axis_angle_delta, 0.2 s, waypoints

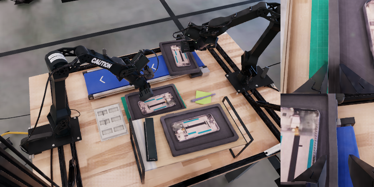R 235 -277 100, 57 -9 -82, -13 -99 1, 22. L 76 33 63, -2 -57 -82, -100 4 -1, 11. Camera -526 279 894, 57 -19 -80, -32 -95 0

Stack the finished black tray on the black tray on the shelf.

right position: 0.0 0.0 0.0; rotation: 0.67 0.69 -0.27 0.1; gripper: 2.3
left position: 0.1 0.0 0.2; rotation: -0.95 0.30 0.00 0.2; gripper: 0.0
